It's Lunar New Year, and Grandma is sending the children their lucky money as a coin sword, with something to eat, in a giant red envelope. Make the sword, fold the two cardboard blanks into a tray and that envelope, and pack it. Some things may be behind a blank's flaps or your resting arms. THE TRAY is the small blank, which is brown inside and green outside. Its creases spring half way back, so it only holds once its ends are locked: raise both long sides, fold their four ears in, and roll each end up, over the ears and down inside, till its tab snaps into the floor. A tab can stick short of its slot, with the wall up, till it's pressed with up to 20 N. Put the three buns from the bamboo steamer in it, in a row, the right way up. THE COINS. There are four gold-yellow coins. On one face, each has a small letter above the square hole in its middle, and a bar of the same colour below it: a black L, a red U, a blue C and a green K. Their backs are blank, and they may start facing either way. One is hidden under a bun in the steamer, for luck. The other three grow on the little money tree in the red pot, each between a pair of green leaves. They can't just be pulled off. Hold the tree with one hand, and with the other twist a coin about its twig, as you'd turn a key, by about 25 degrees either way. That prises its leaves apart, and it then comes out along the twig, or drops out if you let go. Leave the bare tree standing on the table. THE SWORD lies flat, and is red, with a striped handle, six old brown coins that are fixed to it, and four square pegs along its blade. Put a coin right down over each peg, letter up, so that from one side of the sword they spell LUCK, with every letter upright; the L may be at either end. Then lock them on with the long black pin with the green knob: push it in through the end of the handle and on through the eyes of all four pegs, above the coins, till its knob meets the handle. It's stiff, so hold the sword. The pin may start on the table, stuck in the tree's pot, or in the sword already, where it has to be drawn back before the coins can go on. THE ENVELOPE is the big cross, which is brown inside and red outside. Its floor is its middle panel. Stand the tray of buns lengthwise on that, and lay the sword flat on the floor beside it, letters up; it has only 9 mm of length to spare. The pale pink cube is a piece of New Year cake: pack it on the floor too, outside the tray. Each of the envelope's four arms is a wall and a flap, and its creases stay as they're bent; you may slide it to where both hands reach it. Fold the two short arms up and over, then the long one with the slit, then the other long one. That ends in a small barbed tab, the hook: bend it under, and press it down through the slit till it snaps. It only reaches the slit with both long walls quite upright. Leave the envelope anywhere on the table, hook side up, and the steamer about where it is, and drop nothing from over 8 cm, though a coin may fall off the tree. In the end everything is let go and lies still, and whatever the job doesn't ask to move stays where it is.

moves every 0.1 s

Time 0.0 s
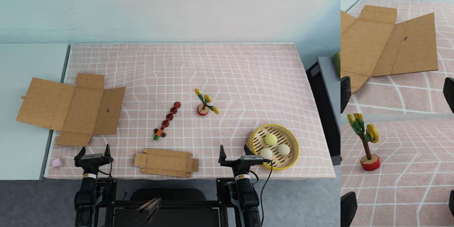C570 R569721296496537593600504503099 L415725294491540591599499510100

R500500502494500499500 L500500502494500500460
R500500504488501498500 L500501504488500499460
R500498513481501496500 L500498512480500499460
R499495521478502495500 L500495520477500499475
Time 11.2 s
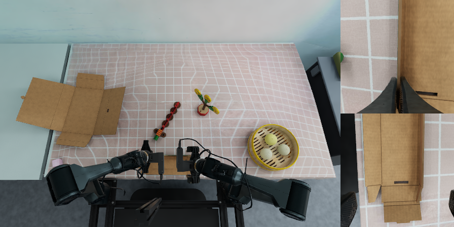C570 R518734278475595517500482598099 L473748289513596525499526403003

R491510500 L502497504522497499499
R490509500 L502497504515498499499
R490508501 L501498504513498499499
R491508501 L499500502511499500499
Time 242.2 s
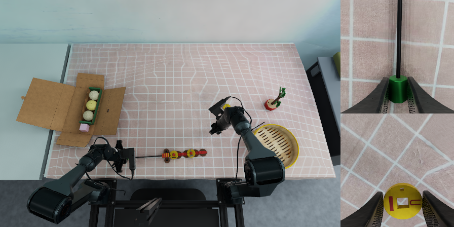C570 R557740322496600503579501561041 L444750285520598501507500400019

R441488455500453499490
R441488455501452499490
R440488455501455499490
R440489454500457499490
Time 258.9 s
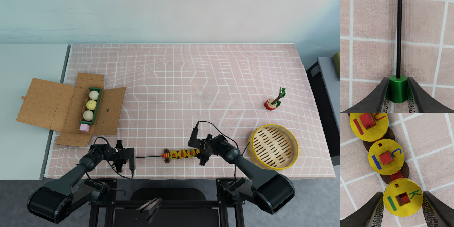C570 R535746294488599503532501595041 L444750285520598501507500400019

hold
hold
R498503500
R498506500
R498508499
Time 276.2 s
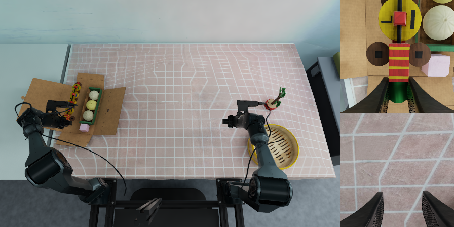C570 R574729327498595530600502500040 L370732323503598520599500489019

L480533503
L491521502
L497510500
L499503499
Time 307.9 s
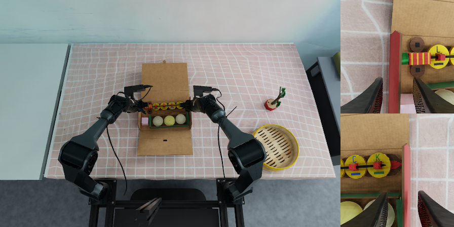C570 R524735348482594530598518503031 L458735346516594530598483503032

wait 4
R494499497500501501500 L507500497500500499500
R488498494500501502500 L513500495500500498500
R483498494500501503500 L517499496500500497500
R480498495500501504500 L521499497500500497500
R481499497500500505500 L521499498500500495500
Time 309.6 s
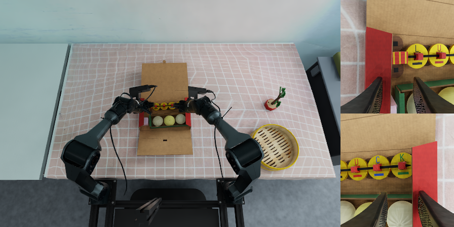C570 R515735348474591532596527502032 L467736346523592532597474503032

R494524496 L507523498
R496522495 L506521497
R497519494 L505518496
R498518494497499499500 L504517495
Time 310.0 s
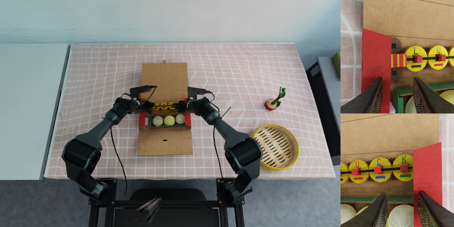C570 R514737349473590533596528502032 L468737346524591533596473503032

R498518494497499499500 L504517495
R501505493497499499500 L501504494
R505493493496500498500 L498492494
R506482492496500498500 L497481494497501501500
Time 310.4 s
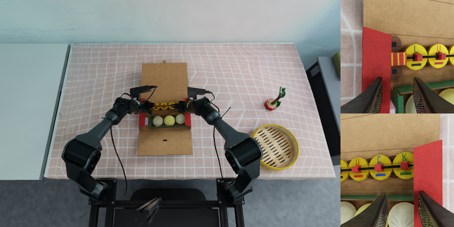C570 R514736347473591531596528502032 L467736345524592531596474503032

R506470495 L495470495
R505476499 L496476498
R504489500 L497489499
R503500499 L497499500
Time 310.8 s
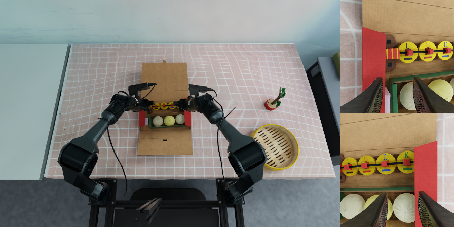C570 R515728347473591530596528502032 L467729345526592530596473502032

R502502500 L497502500
R502502500 L498502500
R502502500 L498502501
R502502500 L498502501
R502502500 L498502501
R502502500 L498502500
R502502500 L498502500
R502502500 L498502500
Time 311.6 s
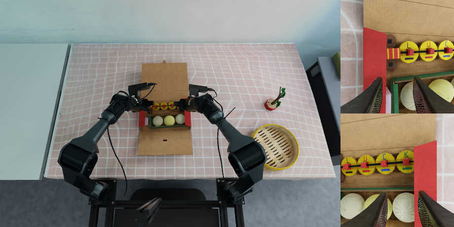C570 R515728346473591530596528502032 L467729344525592530596473502032

R501502500 L499502500
R501502500 L499502500
L499502500
L499502500
L499502500
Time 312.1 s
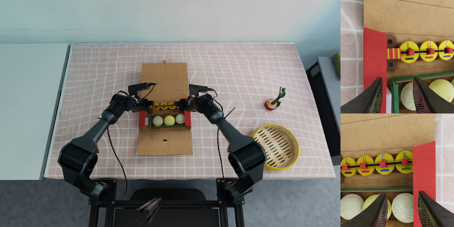C570 R515728347474592530596527502032 L467729345525592530596473502032

hold
hold
hold
hold
R501492507501503503500 L499487496503500499500
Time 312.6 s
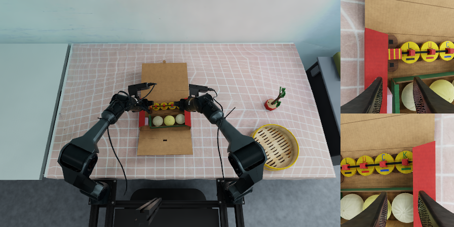C570 R515728347474592530596527502032 L467729345524592530596474502032

R503482514503507506500 L497472493507500498500
R504481524498519514500 L496461474511499492500
R503484531492529521500 L496457458514498486500
R502489532486534526500 L506470443515498480468
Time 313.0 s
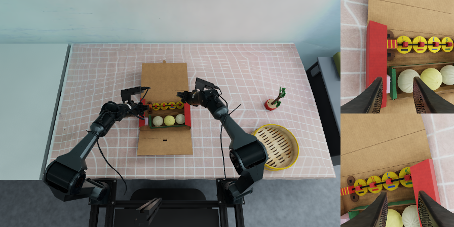C570 R518723355468588535589541480032 L464718335531586541594465501025

R501497530482535527500 L517482436516500477468
R501500526480534527540 L524491433516501475483
R500499525480534528540 L525494433517502475500
R500498524479533529540 L524493434520501474500
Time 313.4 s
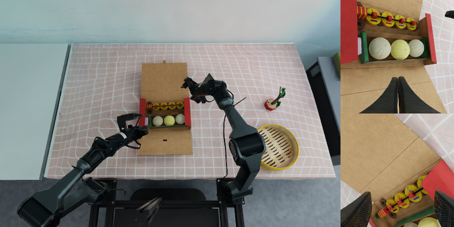C570 R519723364456583533558555439073 L472715310554566552581442490000

R499498524478532529523 L521493435522500474500
R499498523477531530510 L516493441515506478500
R499498523476530530500 L508494447507511484500
R499498523475529531500 L510499450502515489500
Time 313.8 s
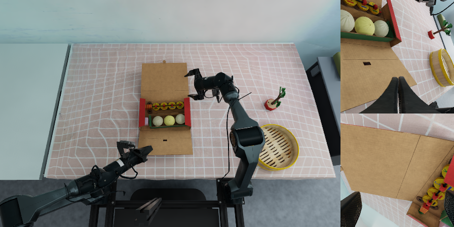C570 R520723372442575533513548413089 L478714289572544553563427474000

R499496523475528532500 L515505449501517493500
R499496523475527532500 L518524464502511506500
R499496524474526533500 L520541479502504516500
R499495525473524534500 L517556496505497526500
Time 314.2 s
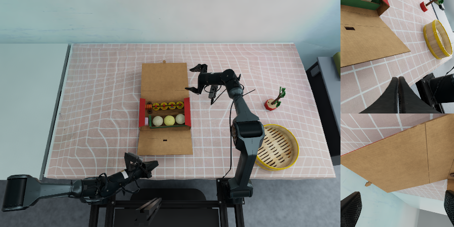C570 R521722380430562535471520407089 L484723276576550543564432465000

R500495526473523535500 L514563505507494530500
R500495528473521536500 L509556507507495527500
R501496530473520536500 L503550506505497523500
R501504531472518537500 L500530504503499514500
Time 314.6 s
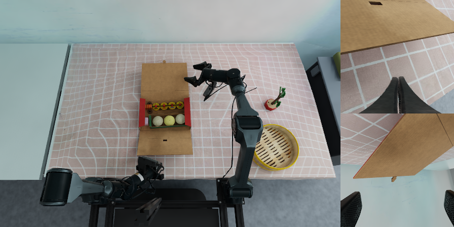C570 R522722390419544540447478418089 L487743277555568548583457465000

R502511531471516537500 L500513503502500507500
R500524521476511527500 L500503503502499502500
R499532511482506517500 L500501503
R498522503490502509500 L499501503
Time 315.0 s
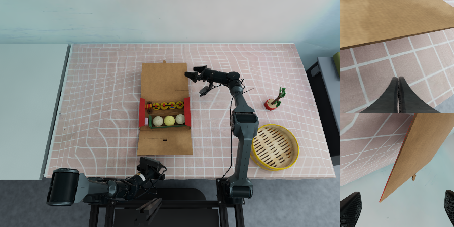C570 R523732396415532542447446435089 L487745277553570548584460465000

R497508500496500505500 L500500503
R498498500499500504500 L500500503
R498494500500500504500 L500500503
R498495500500499503500 L500500502
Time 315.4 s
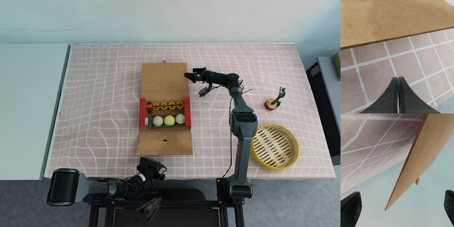C570 R523733396415532542448443437089 L487745277553570548585460465000

R498495500 L500499502
R498496500 L500499503
R498498499 L500500503
R498499498 L500500503
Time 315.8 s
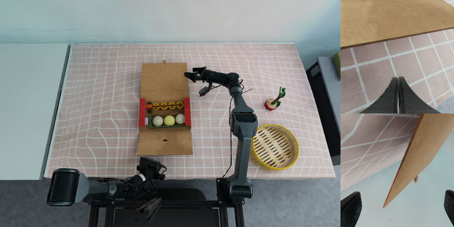C570 R523732397415531542448444436089 L487745277553570548585460465000

R499500498 L500500503
R499500499 L500500503
R498499499 L500500503
R498499499 L500499503
R498499498 L500499502
R498499498
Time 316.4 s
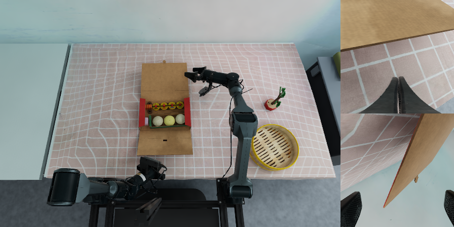C570 R523732397415531542448444436089 L487745277553569549585460465000

R498499498
R498500498
R498500498
R498499498
R498499498
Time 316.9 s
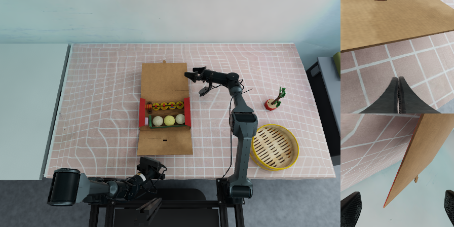C570 R523732397415531542448444436089 L487745277552569549585460465000

R498500498
R498499498
R498500498
R498499498
R498499498
R498500498 L500503509500497501500
R498500498 L499506518500493502500
R498499498 L499509525500490503500
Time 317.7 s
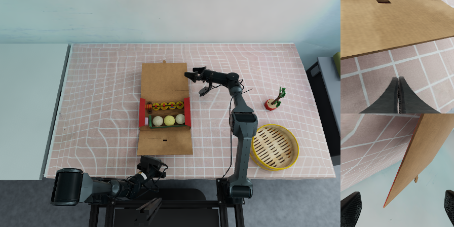C570 R523732397415531542448444436089 L487746280549570552587462469000

R498500498 L499509527500489503500
R498499498 L499496523500491498500
R498499498 L499484518501493493500
R498499498 L498477514501494491500
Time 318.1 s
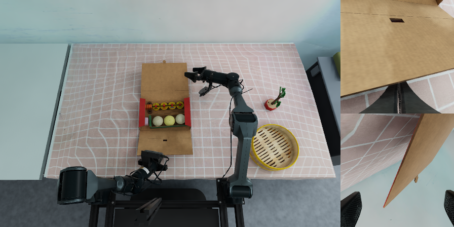C570 R523732397415531542448444436089 L487745287545569556589461477000

R498500498 L499472513501495489500
R498500498 L498471514502495489500
L497472514502495489500
L497474516502494490500
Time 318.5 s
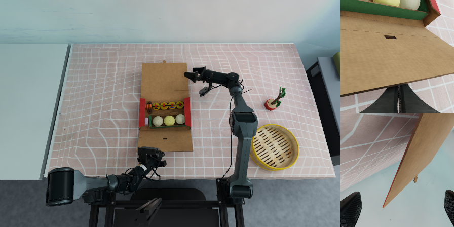C570 R522732396414531541448443436089 L487737290550563560585451480000

L497474517502493490500
L498475519502493490500
L498474521502492490500
L498474524502491491500
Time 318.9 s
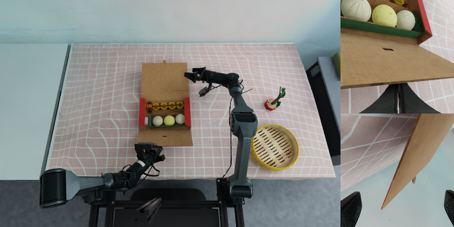C570 R522732396414530541449442436089 L487731296550558564582445485000

L499475524502491491500
L499477525502491492500
L498478526502491493500
L498479527502491493500
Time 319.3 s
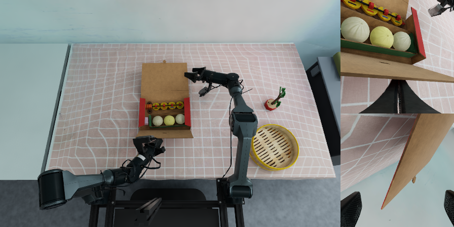C570 R522732396414530541449442436089 L487725303548553570579440492000

L498481528502491494500
L498485528502491495500
L498488528502491496500
L498491529501491497500
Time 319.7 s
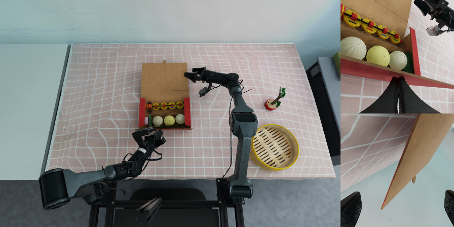C570 R522732396414530541449442436089 L487721312543550575577436498000

L498492530502491498500
L497492531502493499500
L497492531503495499500
L496495530504498502500
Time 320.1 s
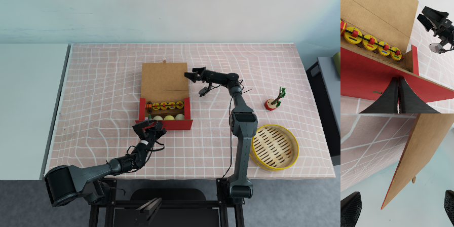C570 R522732396414530541449442436089 L487719321537548580577436503000

L498499528504501504500
L499503527503503506500
L499506526502504507500
L500509525502505508500
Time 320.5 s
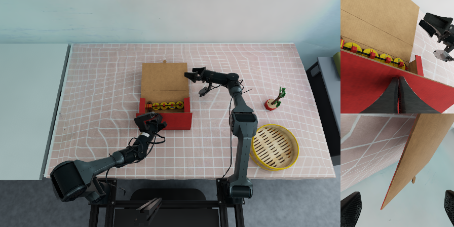C570 R522732396414530541449442436089 L486721330536548580581442499000

L500511523501505508500
L500514521501505509500
L499516520500506509500
L499519517499507510500
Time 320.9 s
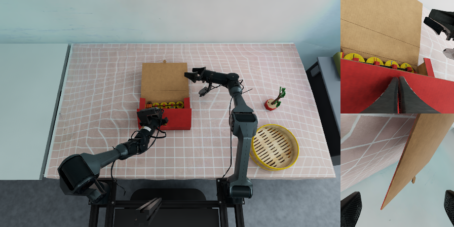C570 R522732396414530541449442436089 L487725336535549580586449494000

L499522516498507510500
L498524513497507510500
L498526510497508511500
R494500500 L497528507496509511500
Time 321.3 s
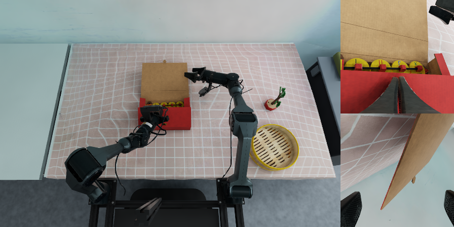C570 R522732396414530541449442436089 L487731341536553577590459487000

R488500500 L497530505495509511500
R482501500 L497528501495509511500
R479502500 L496526498495510511500
R478503500 L496520496495507508500
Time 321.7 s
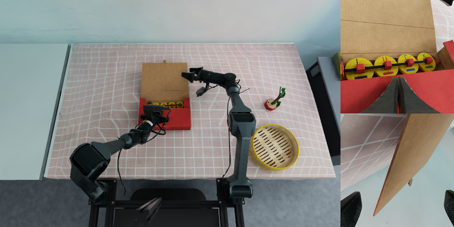C570 R518732396414529541450442436089 L487737343538558572592469477000

R480503501 L496515496495504505500
R486503501 L496512495495502503500
R490503501 L495508495495501502500
R492503501 L495505495495501502500
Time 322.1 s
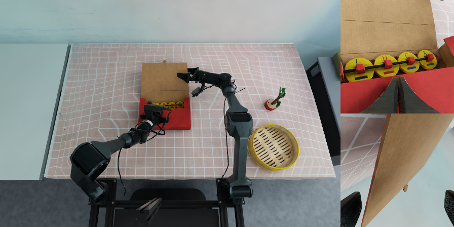C570 R513732396413530540450442435089 L487738343538559571592471475000

R493503501 L495502495495500502500
R493503501 L495500495495500502500
R493503501500501500500 L496497495496500501500
R492503501 L496494496497500501500
